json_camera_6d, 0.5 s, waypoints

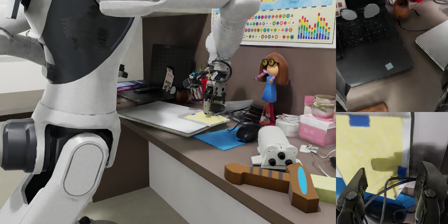R 160 1 1089, -14 98 12, 70 1 72, 63. L -185 -172 1334, 93 21 31, 26 27 -93, 120. Camera 337, 0 -96 -27
{"right": {"position": [0.160, 0.001, 1.089], "rotation": [-0.703, -0.190, 0.685, 0.696, 0.011, 0.718], "gripper": 0.063}, "left": {"position": [-0.185, -0.172, 1.334], "rotation": [0.276, -0.942, -0.194, 0.255, 0.266, -0.930], "gripper": 0.120}}

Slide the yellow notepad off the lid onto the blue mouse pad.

{"right": {"position": [0.130, 0.008, 1.065], "rotation": [-0.703, -0.191, 0.685, 0.696, 0.010, 0.718], "gripper": 0.064}, "left": {"position": [-0.185, -0.172, 1.334], "rotation": [0.276, -0.942, -0.194, 0.255, 0.266, -0.930], "gripper": 0.120}}
